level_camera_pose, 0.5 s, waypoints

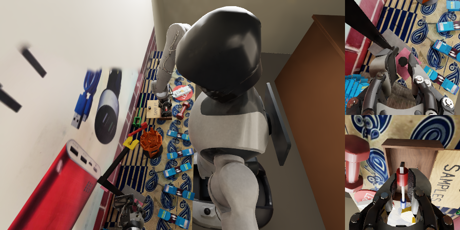R -43 990 730, 14 99 -2, -99 14 -4, 17. L -161 817 106, -18 67 72, 97 1 23, 14. Camera 1055, 0 82 57, 100 0 0
R489748433514599498401514496017 L460704277482567572597501523014

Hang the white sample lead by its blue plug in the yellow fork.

R490746433514599498401514496000 L460704276483567572597501523000
